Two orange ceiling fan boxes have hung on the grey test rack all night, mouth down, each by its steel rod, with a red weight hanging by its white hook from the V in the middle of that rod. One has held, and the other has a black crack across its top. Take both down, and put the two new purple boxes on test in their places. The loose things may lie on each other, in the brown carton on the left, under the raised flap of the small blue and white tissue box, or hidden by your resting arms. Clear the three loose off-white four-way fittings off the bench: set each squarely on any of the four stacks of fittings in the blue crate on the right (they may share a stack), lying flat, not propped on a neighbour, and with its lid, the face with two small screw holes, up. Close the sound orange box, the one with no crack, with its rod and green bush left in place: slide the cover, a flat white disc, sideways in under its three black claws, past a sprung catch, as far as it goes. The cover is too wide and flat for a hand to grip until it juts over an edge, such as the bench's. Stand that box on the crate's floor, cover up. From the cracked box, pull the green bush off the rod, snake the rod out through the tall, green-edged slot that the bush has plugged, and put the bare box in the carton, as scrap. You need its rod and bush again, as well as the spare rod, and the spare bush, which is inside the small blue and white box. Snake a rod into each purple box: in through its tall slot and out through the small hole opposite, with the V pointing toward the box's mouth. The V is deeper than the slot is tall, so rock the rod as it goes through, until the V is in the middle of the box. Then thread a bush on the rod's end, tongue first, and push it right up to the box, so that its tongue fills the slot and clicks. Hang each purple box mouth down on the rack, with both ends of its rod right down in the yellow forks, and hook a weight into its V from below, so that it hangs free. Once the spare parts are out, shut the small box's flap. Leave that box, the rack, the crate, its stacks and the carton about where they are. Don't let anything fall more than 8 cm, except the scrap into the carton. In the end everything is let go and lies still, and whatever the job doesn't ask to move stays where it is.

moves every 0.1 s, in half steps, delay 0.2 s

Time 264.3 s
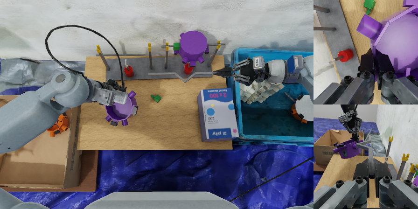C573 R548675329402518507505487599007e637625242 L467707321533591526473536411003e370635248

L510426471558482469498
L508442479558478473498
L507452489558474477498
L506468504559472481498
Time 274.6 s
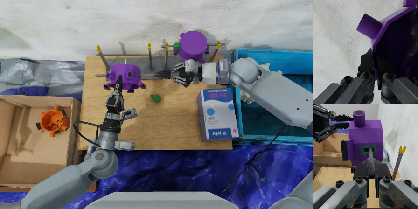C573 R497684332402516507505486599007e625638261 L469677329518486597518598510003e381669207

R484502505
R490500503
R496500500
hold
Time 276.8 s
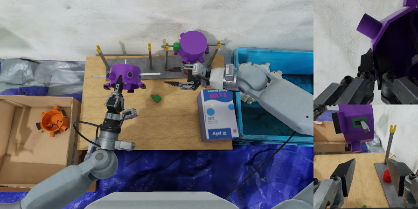C573 R507696334406529521519491598045e629637255 L469677329518486597518598510003e381669207

R501628466480538474500
R499624468480540474500
R495618466482536475500
R493610464482530479500
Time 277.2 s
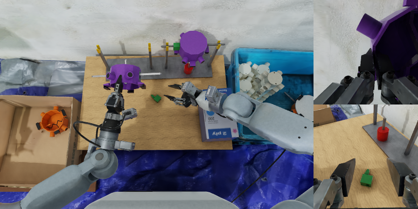C573 R509724330424551541546497589045e630643250 L469677329518486597518598510003e381669207

R496578474487520485500
R497550482491512491500e484538495
R502522494498506496500e493524491
R500506498
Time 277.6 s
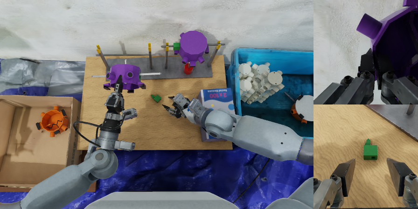C573 R509742325441565548562499578045e625651252 L469677329518486597518598510003e381669207

R504500504
R504500504
R504500504
R504500504
R504500502
hold
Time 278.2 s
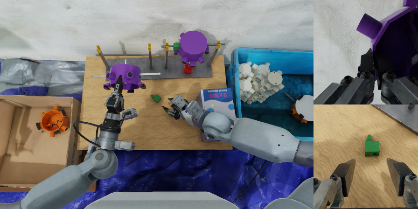C573 R508744324442565549563499577045e625653251 L469677329518486597518598510003e381669207

hold
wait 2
R494506504
R491512509
R479524518
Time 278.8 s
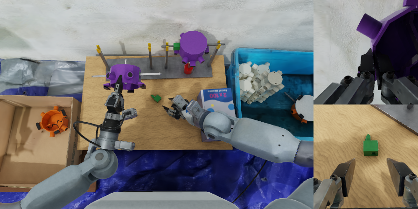C573 R509744325442565549564498577045e624654251 L469677329518486597518598510003e381669207

R472534524
R470538524498498498500
R474536522
R478532520
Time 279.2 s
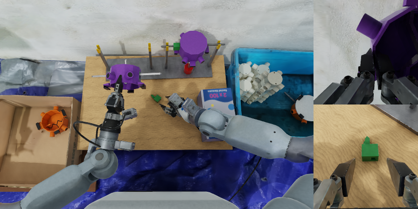C573 R505749328442565549564498577045e620657254 L469677329518486597518598510003e381669207

R479528518
R485520513
R489516507
R492510501500500500460
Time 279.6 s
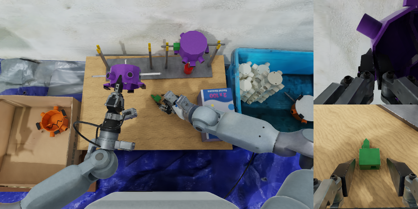C573 R500754333443566548563498577045e615661258 L469677329518486597518598510003e381669207

R494506496498500500460
R498504496498500500466
R498502498500500500472
R498502498500498500472
